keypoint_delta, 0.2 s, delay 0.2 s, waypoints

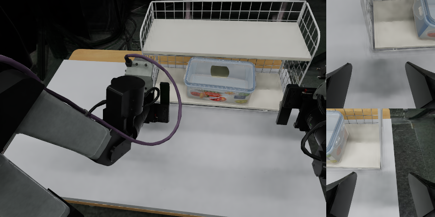R 310 471 395, 14 26 96, 99 0 -14, 87. L -71 488 446, 17 33 93, 98 1 -18, 86. Camera 563, -5 76 65, 100 6 0

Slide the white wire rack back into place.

R500499500496502501505502499 L494491508501483508491484504
